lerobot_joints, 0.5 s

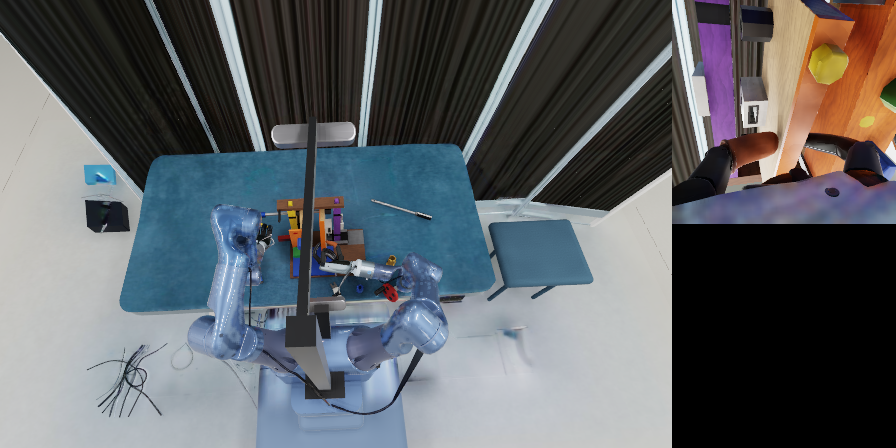R joints 54 -112 -14 -39 -111 90 -95, 376 -4 152, 95 27 14, -26 96 -10, 17, tips 4 104 102, -8 123 134, -13 79 74, -29 85 66, -47 88 59. L joints -109 -82 35 -123 -8 65 186, 459 229 229, 89 16 43, 41 14 -90, 15, tips -3 104 108, 14 122 133, 23 76 91, 36 82 75, 55 87 71. Camera -157 -29 1265, 47 -2 -88, -5 -100 -1
{"right_j1.pos": 53.6, "right_j2.pos": -111.9, "right_j3.pos": -14.3, "right_j4.pos": -38.7, "right_j5.pos": -110.6, "right_j6.pos": 89.9, "right_j7.pos": -95.5, "right_grip.pos": 17, "right_thumb_x.pos": 4.4, "right_thumb_y.pos": 104.4, "right_thumb_z.pos": 101.8, "right_index_x.pos": -8.2, "right_index_y.pos": 122.5, "right_index_z.pos": 133.7, "right_middle_x.pos": -12.8, "right_middle_y.pos": 78.6, "right_middle_z.pos": 73.8, "right_ring_x.pos": -29.0, "right_ring_y.pos": 84.6, "right_ring_z.pos": 65.9, "right_little_x.pos": -46.6, "right_little_y.pos": 87.6, "right_little_z.pos": 58.9, "left_j1.pos": -108.5, "left_j2.pos": -81.7, "left_j3.pos": 35.4, "left_j4.pos": -122.6, "left_j5.pos": -7.6, "left_j6.pos": 64.9, "left_j7.pos": 185.6, "left_grip.pos": 15, "left_thumb_x.pos": -3.3, "left_thumb_y.pos": 104.2, "left_thumb_z.pos": 107.7, "left_index_x.pos": 14.4, "left_index_y.pos": 122.1, "left_index_z.pos": 132.5, "left_middle_x.pos": 22.8, "left_middle_y.pos": 75.7, "left_middle_z.pos": 91.4, "left_ring_x.pos": 36.4, "left_ring_y.pos": 81.6, "left_ring_z.pos": 75.5, "left_little_x.pos": 54.8, "left_little_y.pos": 87.4, "left_little_z.pos": 71.4}

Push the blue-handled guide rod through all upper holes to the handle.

{"right_j1.pos": 53.6, "right_j2.pos": -111.7, "right_j3.pos": -14.3, "right_j4.pos": -38.8, "right_j5.pos": -110.6, "right_j6.pos": 89.8, "right_j7.pos": -95.5, "right_grip.pos": 0, "right_thumb_x.pos": 4.3, "right_thumb_y.pos": 104.3, "right_thumb_z.pos": 102.3, "right_index_x.pos": -8.2, "right_index_y.pos": 122.0, "right_index_z.pos": 133.5, "right_middle_x.pos": -12.8, "right_middle_y.pos": 78.6, "right_middle_z.pos": 73.8, "right_ring_x.pos": -28.9, "right_ring_y.pos": 84.6, "right_ring_z.pos": 65.8, "right_little_x.pos": -46.6, "right_little_y.pos": 87.6, "right_little_z.pos": 58.8, "left_j1.pos": -109.4, "left_j2.pos": -81.9, "left_j3.pos": 34.9, "left_j4.pos": -122.0, "left_j5.pos": -8.6, "left_j6.pos": 64.3, "left_j7.pos": 185.9, "left_grip.pos": 0, "left_thumb_x.pos": -3.2, "left_thumb_y.pos": 104.1, "left_thumb_z.pos": 108.0, "left_index_x.pos": 14.4, "left_index_y.pos": 122.0, "left_index_z.pos": 132.5, "left_middle_x.pos": 22.8, "left_middle_y.pos": 75.7, "left_middle_z.pos": 91.4, "left_ring_x.pos": 36.4, "left_ring_y.pos": 81.6, "left_ring_z.pos": 75.5, "left_little_x.pos": 54.8, "left_little_y.pos": 87.4, "left_little_z.pos": 71.4}
